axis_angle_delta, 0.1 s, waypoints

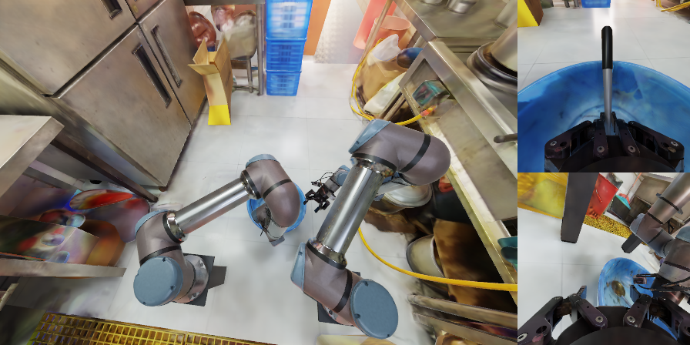R 405 -250 197, -55 56 -63, 30 83 47, 88. L 511 -58 98, 51 -4 -86, -8 -100 0, 18. Camera 57 -10 1208, 49 8 -87, 10 -99 -4

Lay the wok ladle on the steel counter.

right position: 0.0 -0.1 0.0; rotation: -0.50 -0.85 -0.15 0.1
left position: -0.5 -0.1 7.5; rotation: -0.93 -0.26 -0.25 0.3; gripper: 0.1
